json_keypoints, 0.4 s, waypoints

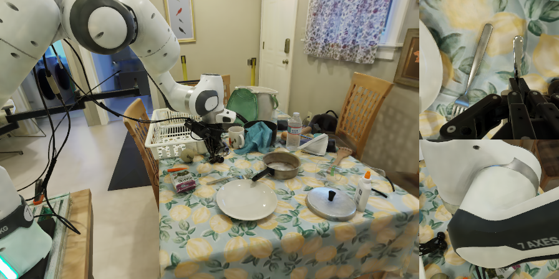R 626 244 98, 1 3 -100, -15 99 2, 6. Camera 293 -526 591, 34 83 -44, 91 -40 -6
{"arm": {"points": [625.0, 241.1, 217.5, 628.3, 231.4, 97.2, 624.3, 257.2, 97.9]}}

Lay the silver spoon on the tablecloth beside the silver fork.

{"arm": {"points": [634.8, 246.7, 148.6, 636.2, 236.2, 28.6, 633.7, 256.0, 28.5]}}
